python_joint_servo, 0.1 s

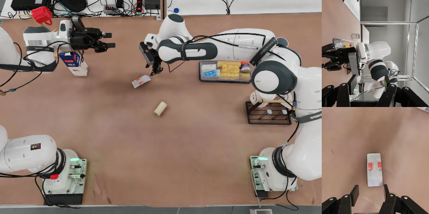R joints 26 56 29 -73 -1 133 -76, 499 94 94, -15 38 -91, 88 47 5, 54. L joints 11 10 -13 -131 -89 94 51, 503 248 343, 2 -100 0, 0 0 100, 61. Camera -85 18 1038, 36 1 -93, 0 -100 -2
right.servo_j([0.448, 0.969, 0.503, -1.277, -0.016, 2.329, -1.330])
right.gripper.move(0.054)
left.servo_j([0.187, 0.181, -0.226, -2.280, -1.555, 1.634, 0.885])
left.gripper.move(0.061)

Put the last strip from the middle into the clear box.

right.servo_j([0.479, 1.023, 0.488, -1.207, -0.030, 2.332, -1.332])
left.gripper.move(0.060)
